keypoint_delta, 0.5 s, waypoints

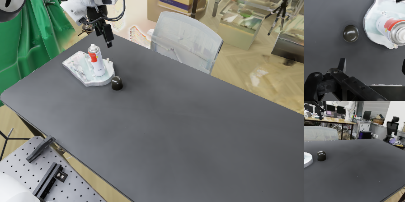R -190 517 727, 3 100 2, -56 0 83, 88. Camera 748, 0 78 63, 100 0 0

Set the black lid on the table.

R524626381546469694452469530
